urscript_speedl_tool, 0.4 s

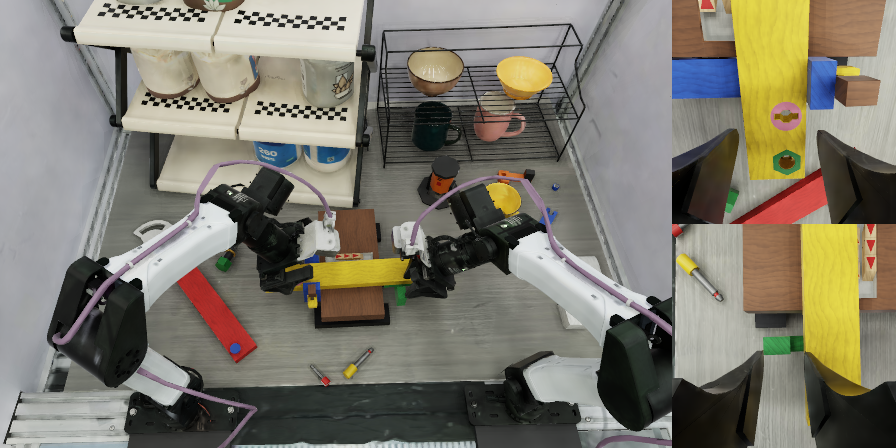R 125 834 391, -77 64 -1, -3 -1 100, 32. L -97 847 421, 48 88 1, 4 -2 -100, 64. Camera 953, -1 85 53, 100 1 0

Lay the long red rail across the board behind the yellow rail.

speedl(in_tool([0.011, 0.007, -0.015, 0.00, -0.01, 0.01]), a=5) # right
rq_move(175) # right
speedl(in_tool([0.002, -0.003, -0.008, 0.01, 0.00, 0.00]), a=5) # left
rq_move(97) # left
